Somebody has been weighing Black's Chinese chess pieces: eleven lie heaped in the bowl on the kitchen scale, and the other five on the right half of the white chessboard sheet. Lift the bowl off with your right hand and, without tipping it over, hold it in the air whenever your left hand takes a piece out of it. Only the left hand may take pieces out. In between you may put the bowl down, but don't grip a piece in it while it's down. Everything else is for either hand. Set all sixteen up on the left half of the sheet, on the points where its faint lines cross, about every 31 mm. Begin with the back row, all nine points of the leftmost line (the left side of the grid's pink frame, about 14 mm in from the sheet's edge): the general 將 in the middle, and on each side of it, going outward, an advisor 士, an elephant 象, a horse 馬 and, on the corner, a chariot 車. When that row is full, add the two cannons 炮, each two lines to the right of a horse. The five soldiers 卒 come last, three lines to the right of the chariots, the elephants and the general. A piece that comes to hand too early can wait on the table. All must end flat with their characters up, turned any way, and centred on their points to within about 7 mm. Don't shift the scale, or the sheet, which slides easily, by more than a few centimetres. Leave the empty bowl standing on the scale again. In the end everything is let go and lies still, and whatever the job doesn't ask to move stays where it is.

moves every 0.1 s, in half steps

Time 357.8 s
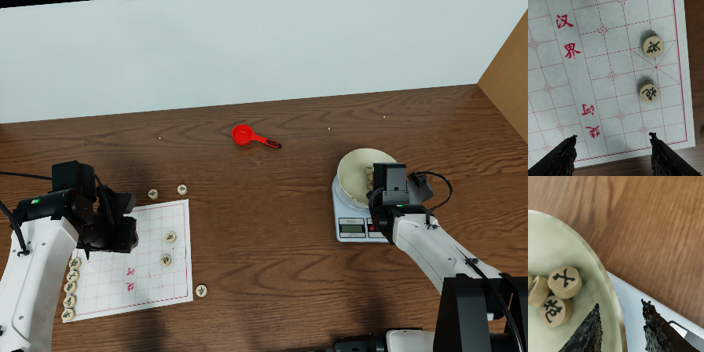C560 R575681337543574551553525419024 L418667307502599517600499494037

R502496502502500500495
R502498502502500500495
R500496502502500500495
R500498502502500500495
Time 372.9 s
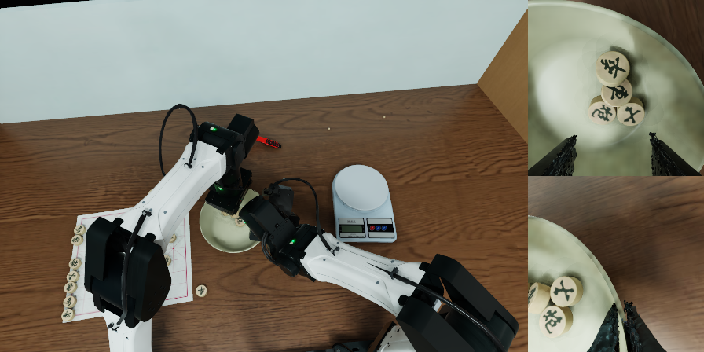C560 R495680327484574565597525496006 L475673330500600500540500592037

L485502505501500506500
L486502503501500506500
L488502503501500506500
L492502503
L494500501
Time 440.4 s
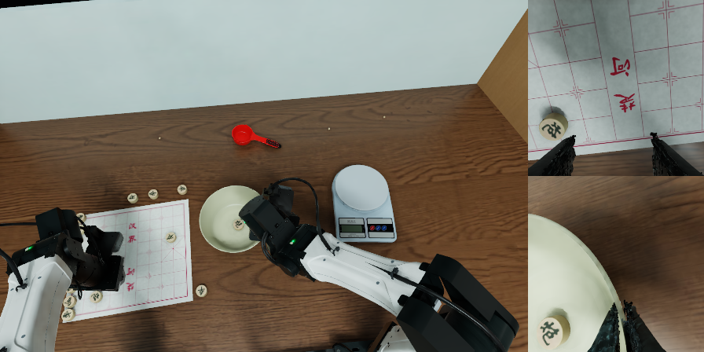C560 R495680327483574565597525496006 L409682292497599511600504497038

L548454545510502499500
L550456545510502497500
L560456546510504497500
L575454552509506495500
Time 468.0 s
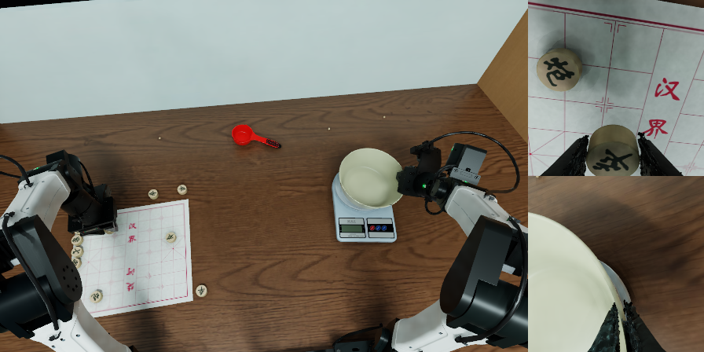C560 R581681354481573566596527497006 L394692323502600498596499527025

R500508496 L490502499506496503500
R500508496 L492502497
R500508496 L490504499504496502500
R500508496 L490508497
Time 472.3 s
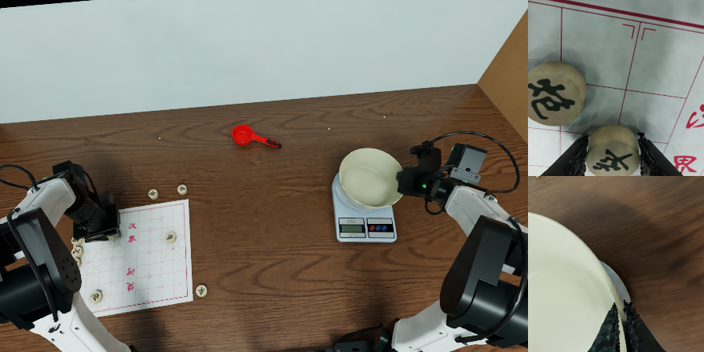C560 R581681354481573566596527497006 L393701322502600497596499529025

R500508496 L500498504
R500506496 L500498504
R500506496 L498498504
R500508496 L498498504
R500508496 L498498504
R500508496 L498496504
R500508496498502500528 L500496504502500500515
R500506496498502500528 L500498502502500500515
R502502498500502500518 L500498500500500500508
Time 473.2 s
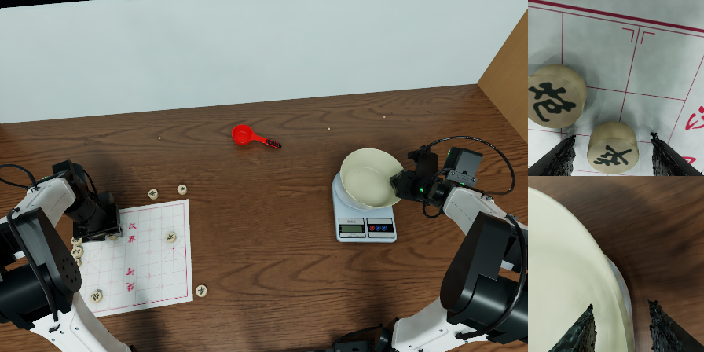C560 R581685352481576563596528495032 L393701322502600497596499529038

R505478509506502497500
R505474511508502497500
R505474511508502497500
R505474511508500497500
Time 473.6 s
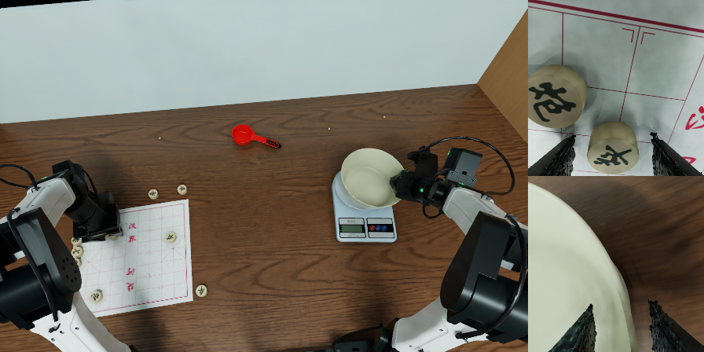C560 R581685352481576563596528495032 L393701322502600497596499529039

R503476510506500497500
R507462513510500497500 L497482506506500503500
R509450515513500495500 L495464512512500505500
R511444509513500495500 L492446515515500508500
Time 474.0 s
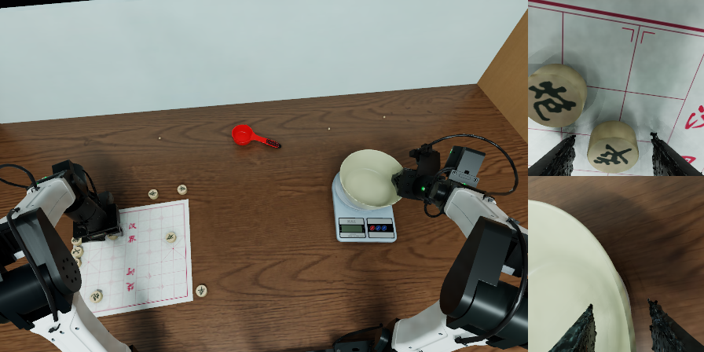C560 R581682352483574565596526496032 L392700322501600498596499529039

R512444505511500495500 L490428519521500510500
R511448491506500499500 L500414516519502510500
R514450481 L511412509513502507500
R515448471504500500500 L540430504510506505500
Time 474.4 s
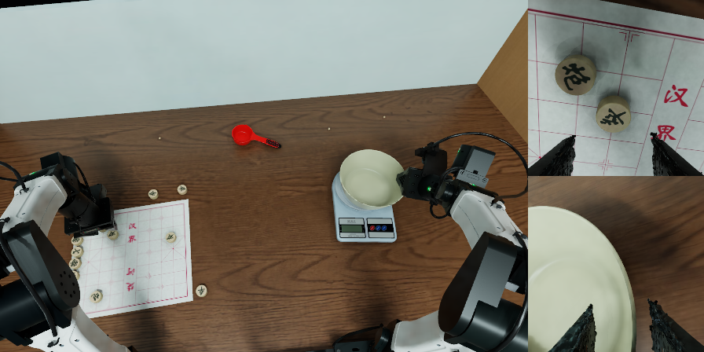C560 R582677350484574565597526495032 L392691323499600503596500529039

R511446467502496500500 L564448504508508503500
R507450471 L578464500504510502500
R506434479506494503500 L588476487500508500500
R506416482506494503500 L589482477498506500500
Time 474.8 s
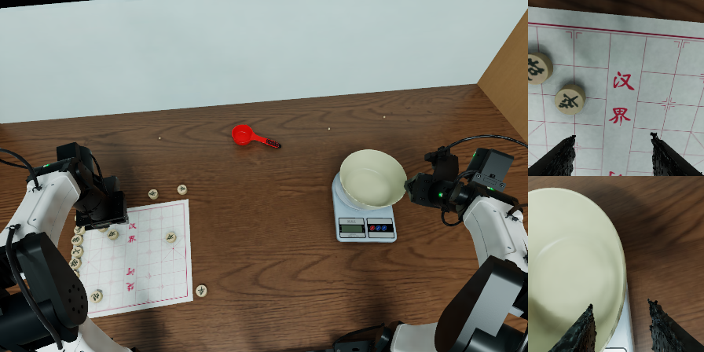C560 R583670341484577562596526493032 L404684324498600506598500521039

R508406485508494501500 L587484477498506500500
R506426499512494499500 L587482477498506500500
R503456506512494499500 L589482477496506500500
R499480508508496503500 L585484474496504500500
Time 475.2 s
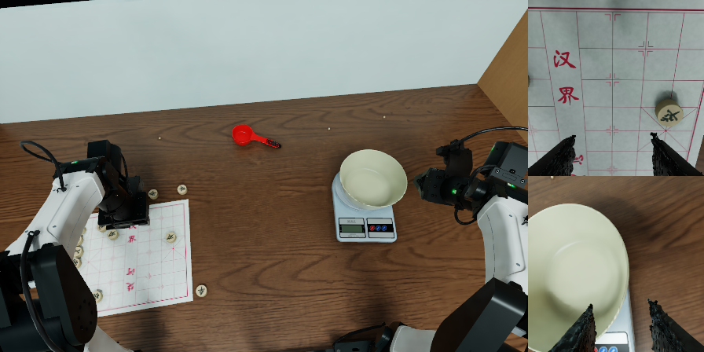C560 R584662339484575564597525494032 L418682323500600504599500513039

R497486508506496505500 L575492477498502500500
R497486508506496505500 L561500478498500500500
R499486506506496505500 L551506477498500500500
R499486506 L540506478
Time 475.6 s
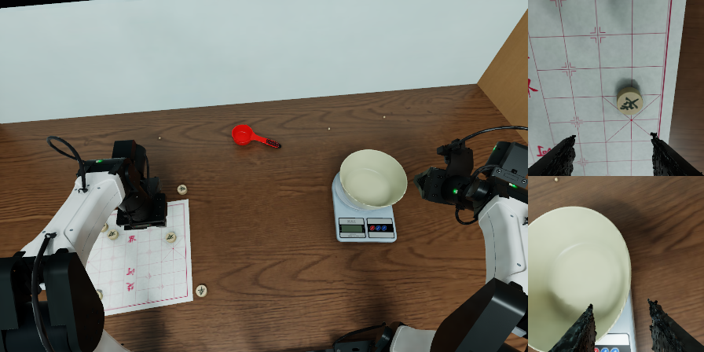C560 R584661339483575565596526495032 L427682322500600503599499510039

R499492506 L526510481
R498496504 L516514483
L509516487
L509516489
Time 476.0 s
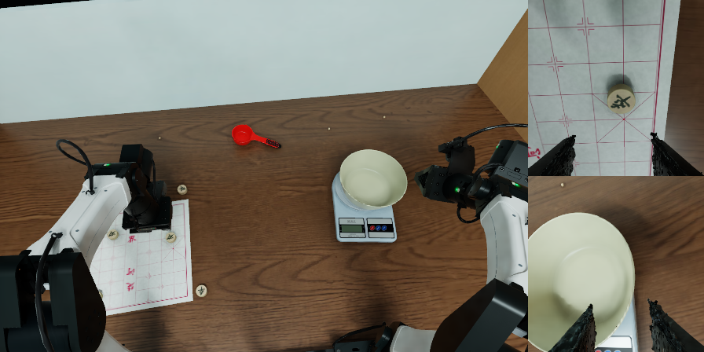C560 R584659340482573566596527497032 L429684321501600502599499510039

R502504500 L507516489
R502506500 L507520489
R502506500 L507520487
R500506500 L507516487
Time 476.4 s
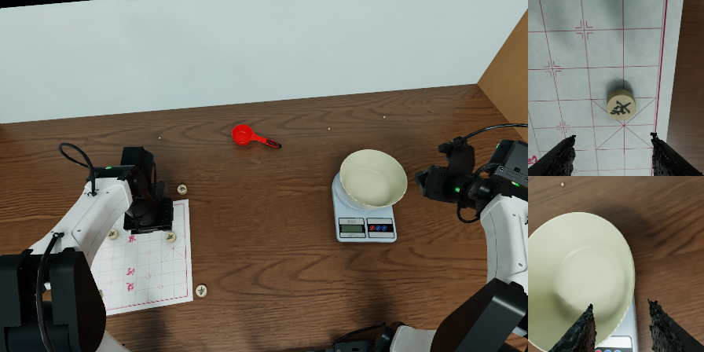C560 R584659340482573566596527497032 L429686321501600503599499511039

R500504500 L507512487
L507510487
L507510487
L507510487
L507510487
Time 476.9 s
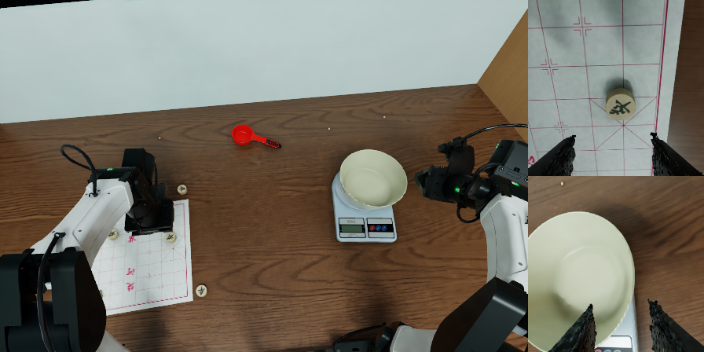C560 R584660340482573565596527497032 L430687320501600502599499511039

L507504491
L502500496
hold
L500496500
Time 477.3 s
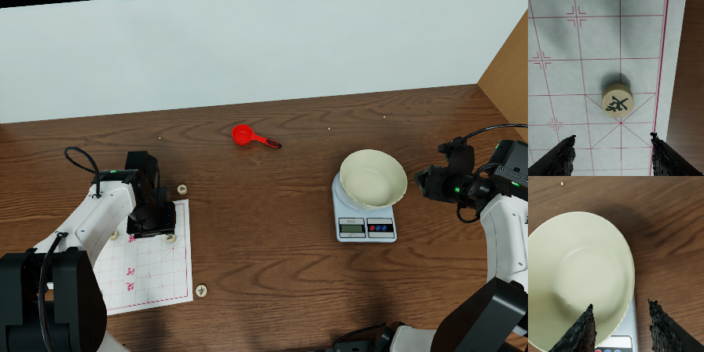C560 R584660340482573565596527497032 L431688319501600502599499511039

L500494500
L500494502
hold
hold
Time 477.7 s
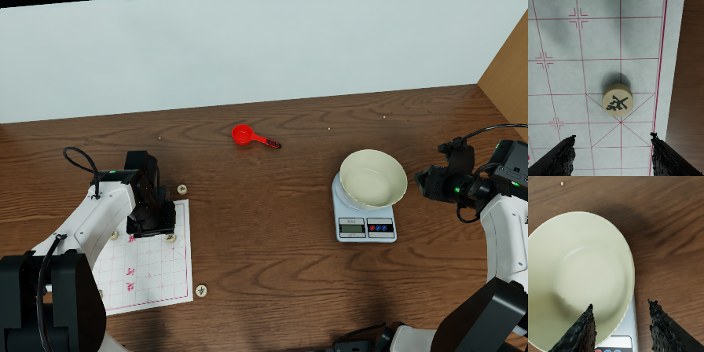C560 R584660340482573565596527497032 L431687319500600503599500512039

hold
L502522500
L504540502
L504542496
L505544490494500501500
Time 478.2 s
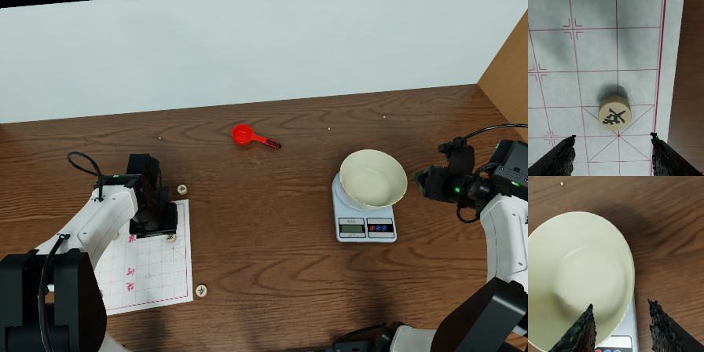C560 R584660340482573565596527497032 L431690321500600506599499511039

L503548490492500501500
L501550488490500501500
L499542488490500499500
L499536490490500499500
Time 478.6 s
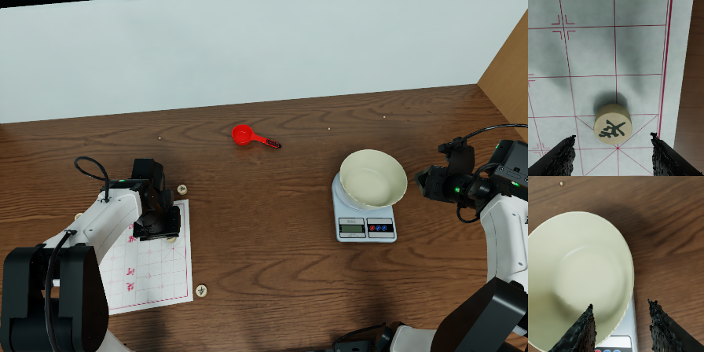C560 R584660340482573565596527496032 L431694320500600506599500511039

L499534492492500499500
L499538492492500499500
L499538490492500499500
L499538490490500499500
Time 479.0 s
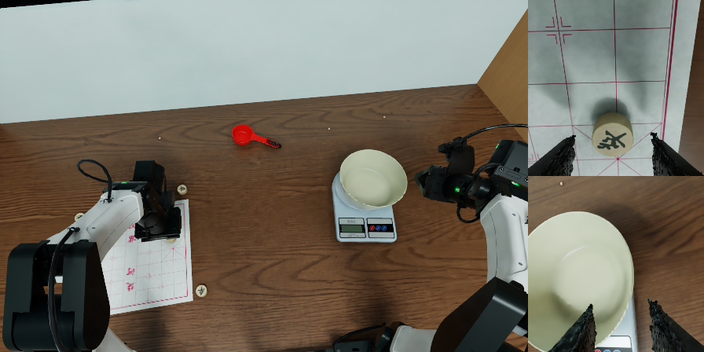C560 R584660340482573565596527496032 L431696321500600506599500511039

L499536490490500499500
L499532492492500499500
L499526490492500499500
L499522490492500499500
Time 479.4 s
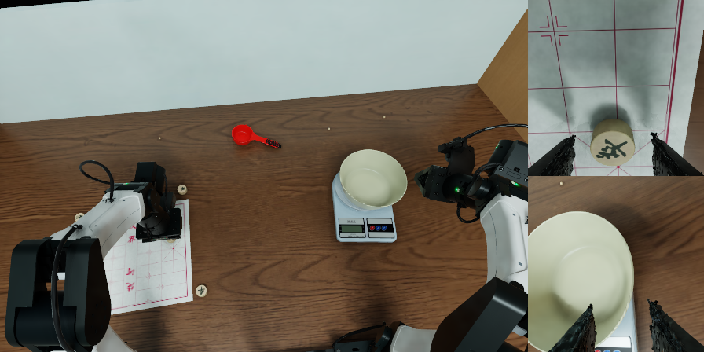C560 R584660340482573565596527496032 L431698321500600506599500511039

L499522490492500499500
L499522490492500499500
L499522490492500499500
L499518492494500499500
L498510496
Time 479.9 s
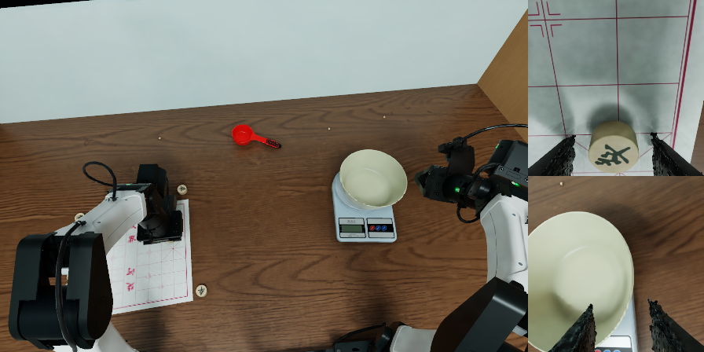C560 R584660340482573565596527496032 L431700320500600503599500511039

hold
hold
hold
L502500500500500500495
L502500500500500500495
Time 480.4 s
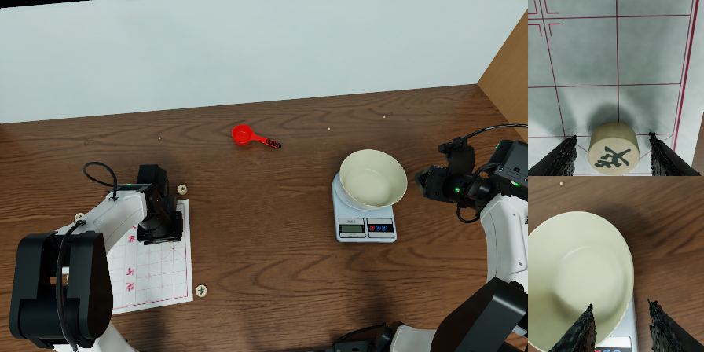C560 R584660340482573565596527496032 L431701319500600503599500511036

L500500500500500500495
L500500500500500500495
L500500500500500500495
L500500500500500500495
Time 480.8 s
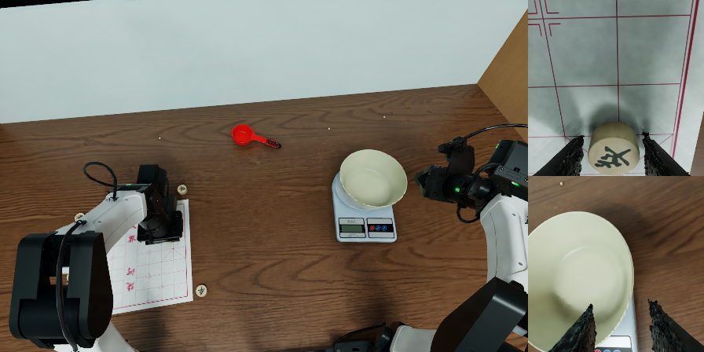C560 R584660340482573565596527496032 L431701319500600503599500511029

L500500500500500500495
L500500500500500500495
L500500500500500500495
L500500500500500500495
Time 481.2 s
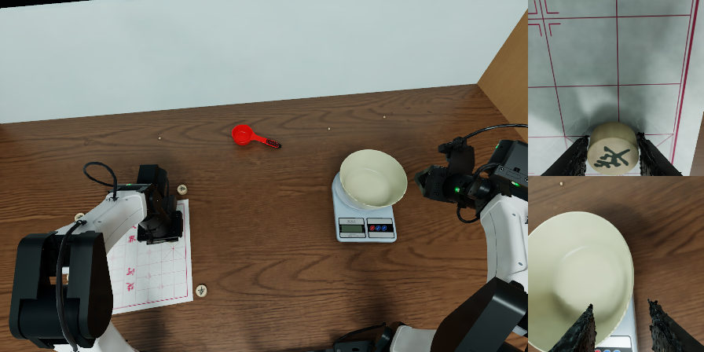C560 R584660340482573565596527496032 L431701319500600503599500511024

L500500500500500500495
L500500500500500500495
L499482506506500499508
L501462512512500499500
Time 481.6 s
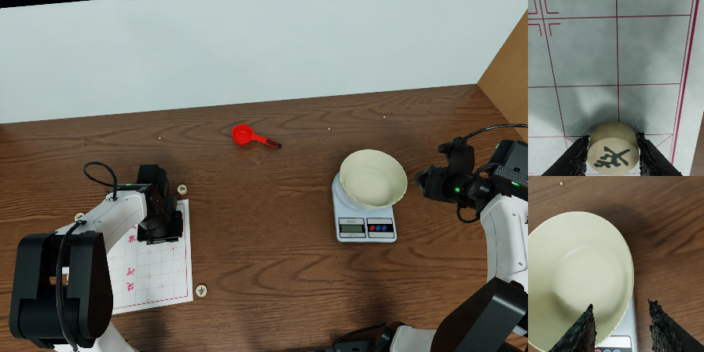C560 R584660340482573565596527496032 L431701319500600503599500511024

L500444516520500500500
L502424522526500501500
L487418513520500500500
L472420501512500499500
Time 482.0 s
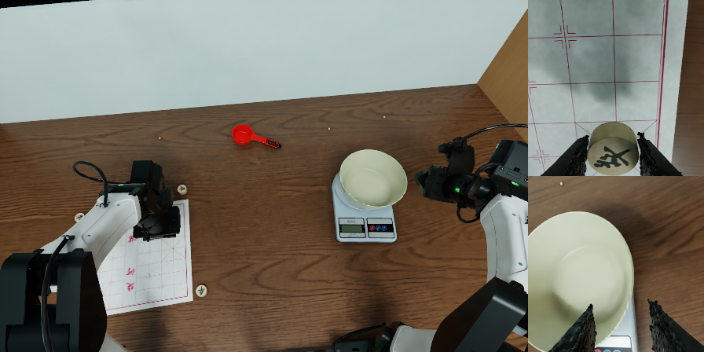C560 R584660340482573565596527496032 L431693320500600510599499511024

L447442489504500500500
L426452493506500501500
L420460492506502501500
L421464488506506499500
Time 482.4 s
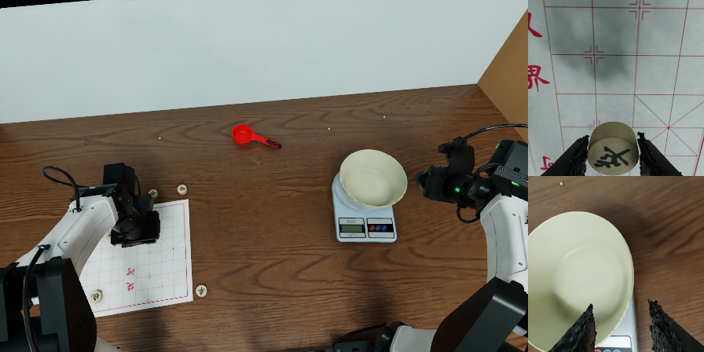C560 R584660340482573565596527496032 L419691315499600506599500514024

L421466486504508498500
L421468482504508498500
L421468484504508500500
L419468486504508500500
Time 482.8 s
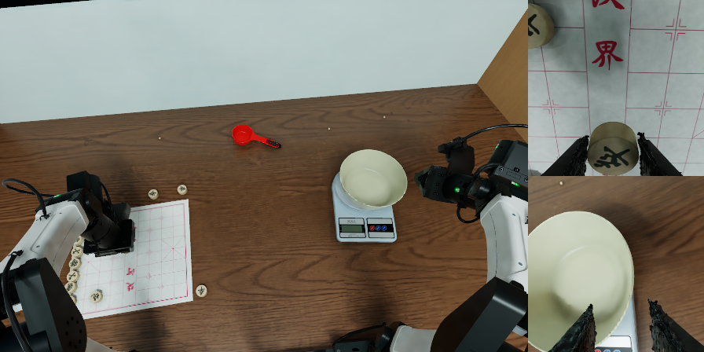C560 R584660340482573565596527496032 L406690309500600502599500515024

L421470488504508500500
L436492496504508500500
L454514499502508500500
L472520503502508500500
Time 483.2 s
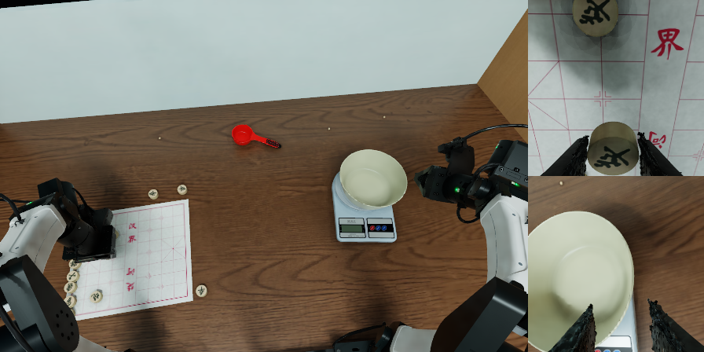C560 R584660340482573565596527496032 L397691306500600501599500514024

L481522504502506500500
L490524501
L496528496
L497524494
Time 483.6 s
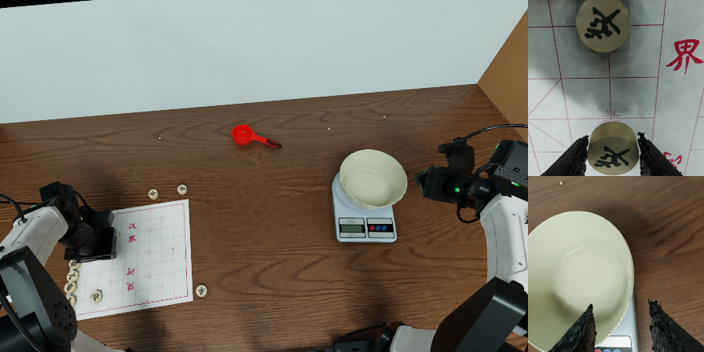C560 R584660340482573565596527496032 L396696307499600502599500512024

L496512496
L496510498
L494512497
L496512496
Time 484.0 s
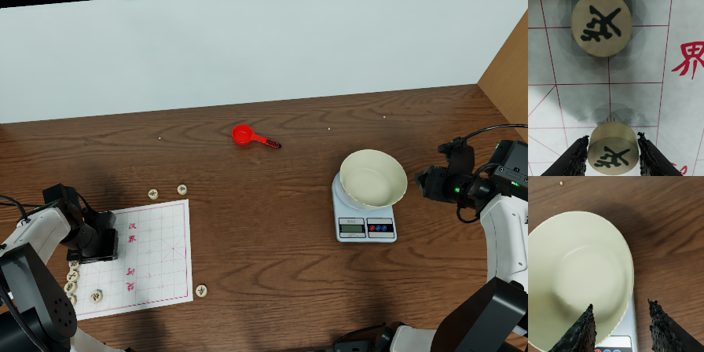C560 R584660340482573565596527496032 L396698307499600502599500511024

L496514496
L496512498
L496510498
L496504496
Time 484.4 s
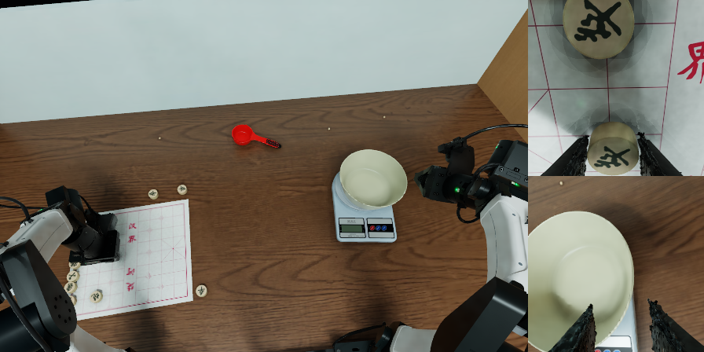C560 R584660340482573565596527496032 L396700307500600501599500511024

L496500498
L496498498
L496498498
L496498498
L496498498
hold
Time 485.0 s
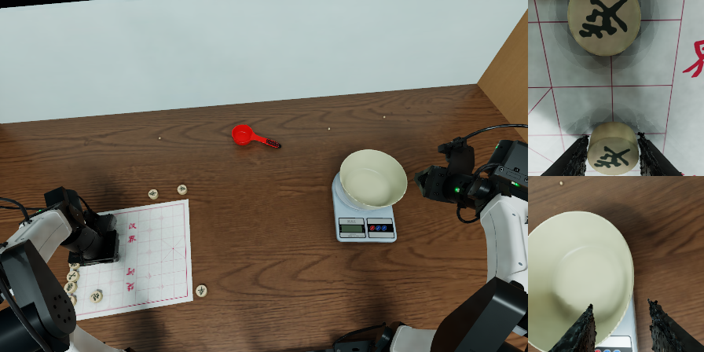C560 R584660340482573565596527496032 L395700307500600501599500512024

hold
hold
hold
L500498502502500498515
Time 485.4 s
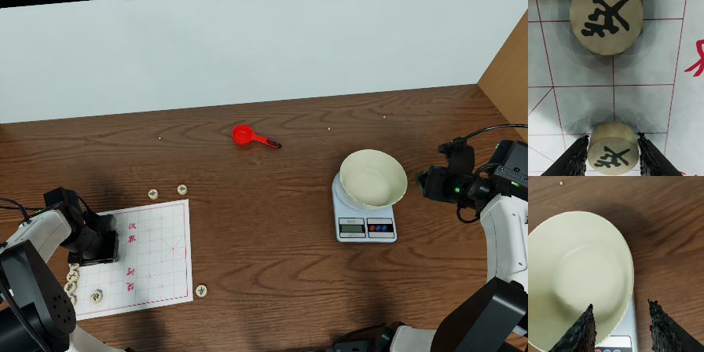C560 R584660340482573565596527496032 L395700306500600501599500511024

L500498502502500498515
L502498502502500500508
hold
hold
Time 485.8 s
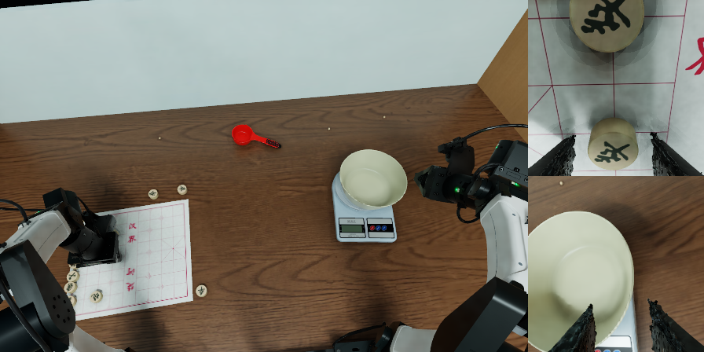C560 R584660340482573565596527496032 L395700306500600501599500512038

L500498504
L497478508508500505500
L495458512513500507500
L492440517519500510500
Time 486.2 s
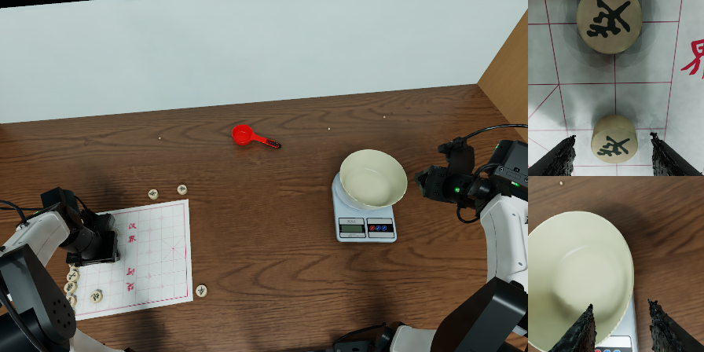C560 R584660340482573565596527496032 L395697307498600505599501512038

L490430521523500512500
L503432528513500507500
L512434537506500503500
L520448562502498500500
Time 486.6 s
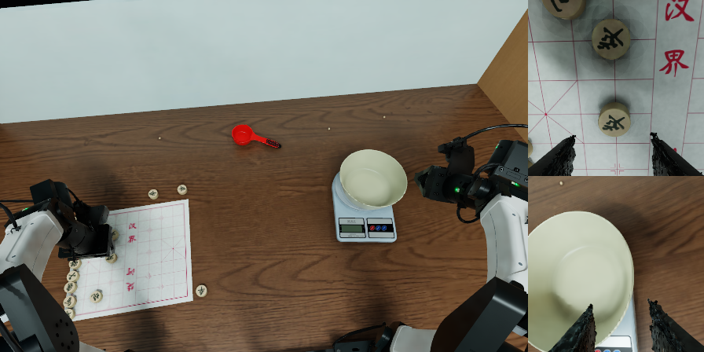C560 R584660340482573565596527496032 L395688310496599511599503511038

L525458589504498502500
L533476594498496500500
L522492561496494500500
L518490562496494500500
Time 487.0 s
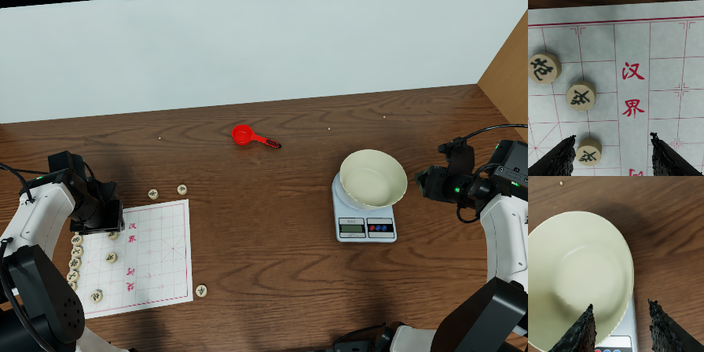C560 R584660340482573565596527496032 L400684322497599510600502509038

L521486568496494500500
L529484587496494502500
L524490563498494502500
L522490563498494502500
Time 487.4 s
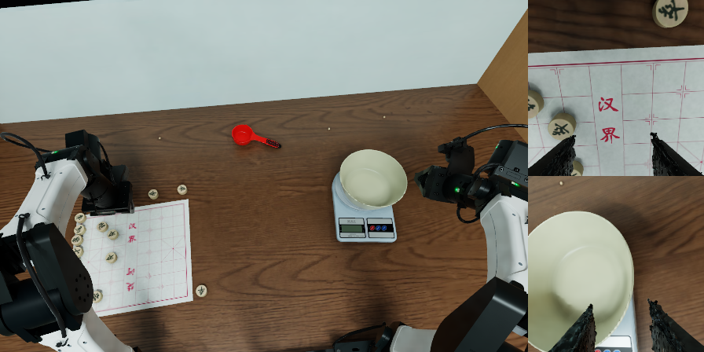C560 R584660340482573565596527496032 L405683332499600508600500509038

L523490569494494501500
L527490587494496501500
L524494565
L520500556
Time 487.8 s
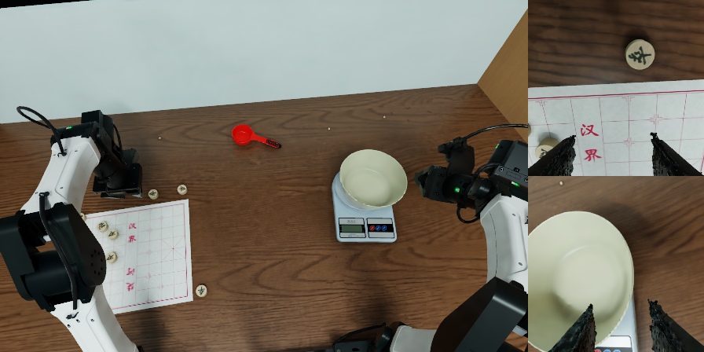C560 R584660340482573565596527496032 L409681343500600505600499509038

L519502552498494502500
L518506556
L521510548496496502500
L513506531
